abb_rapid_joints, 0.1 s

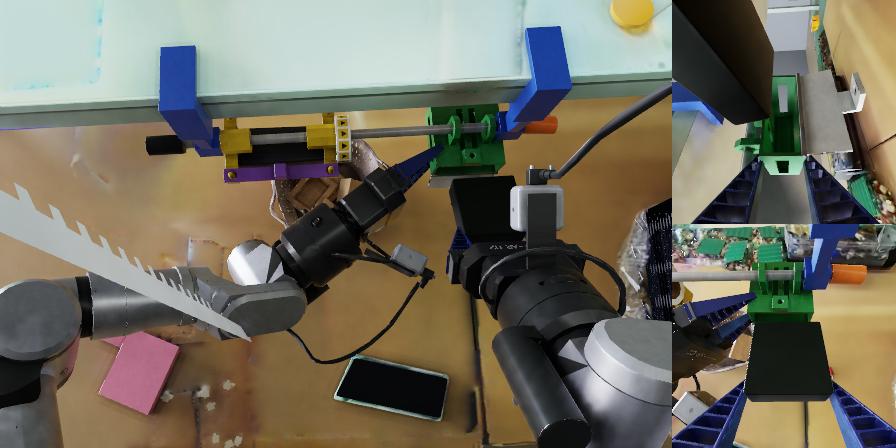R joints -71 -77 38 -145 -64 92 -10, 390 -187 334, 68 4 -73, 5 -100 0, 77. L joints -80 40 -96 -94 -63 41 37, 501 -130 295, 58 -82 2, 3 -1 -100, 38. Camera 253 2 924, 24 0 -97, 0 -100 0
T_ROB_R: MoveAbsJ [-70.7,-77.5,38.4,-144.7,-64.5,91.6,-9.5], vmax, fine, tool0;
T_ROB_R: g_MoveTo 76.6;
T_ROB_L: MoveAbsJ [-79.9,39.9,-96.0,-93.7,-62.7,41.2,37.0], vmax, fine, tool0;
T_ROB_L: g_MoveTo 38.3;

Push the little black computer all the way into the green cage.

T_ROB_R: g_MoveTo 35.6;
T_ROB_L: MoveAbsJ [-81.7,42.1,-95.3,-97.6,-56.4,38.3,36.6], vmax, fine, tool0;
T_ROB_L: g_MoveTo 31.3;
